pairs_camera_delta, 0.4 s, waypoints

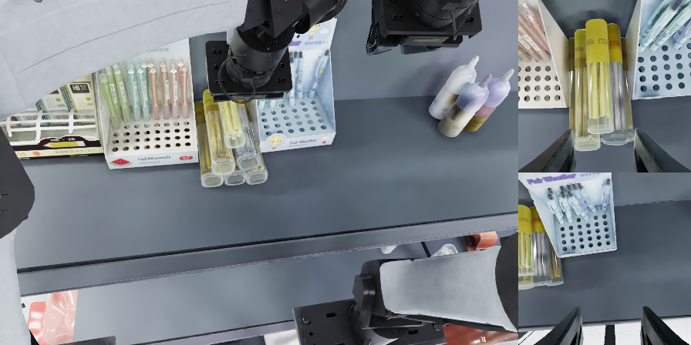R 160 -158 447, -12 14 98, 99 -3 13, 43. L -26 -120 526, -17 10 98, 98 -8 18, 43. Camera 546, 8 -57 -82

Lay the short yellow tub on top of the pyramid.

R: rotation rx=+0.0 ry=+0.0 rz=-0.1 grip=-1 | L: position x=-3 y=+3 z=-23 rotation rx=-0.2 ry=-0.9 rz=-1.1 grip=-1
